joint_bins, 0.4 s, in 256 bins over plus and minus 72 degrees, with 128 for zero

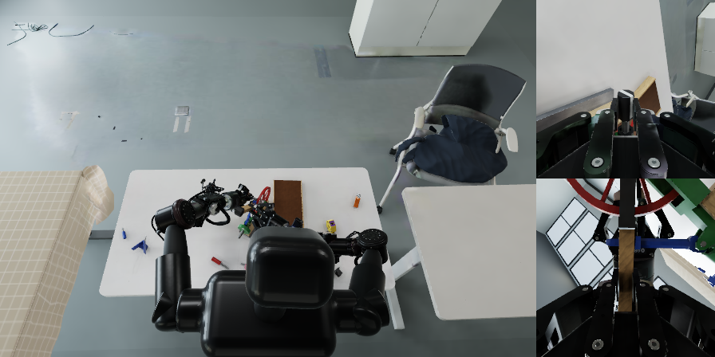R joints 57 -15 -5 87 29 -3 31, 416 69 196, 63 76 -18, -63 37 -68, 17. L joints -88 10 50 -59 -48 -14 -6, 525 88 93, 53 -50 -69, 64 -29 71, 19. Camera -134 13 1267, 54 -1 -84, 1 -100 2

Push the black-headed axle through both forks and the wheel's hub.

128 128 128 128 128 128 128 0 129 128 130 125 134 130 117 0
